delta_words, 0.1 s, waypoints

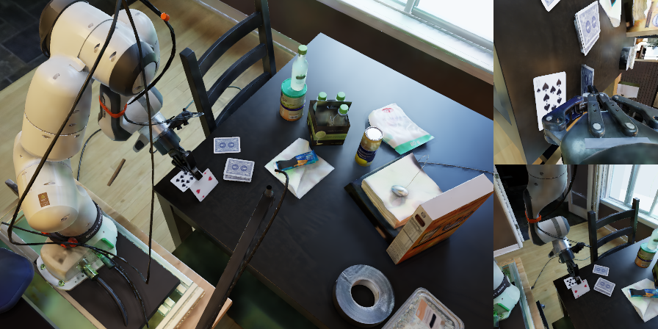R -150 1119 685, 64 58 -50, 46 -81 -35, 2. Camera 1171, 0 84 54, 100 0 0

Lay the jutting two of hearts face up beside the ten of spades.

R left 5 down 15 away 3 tipright 1 open 14
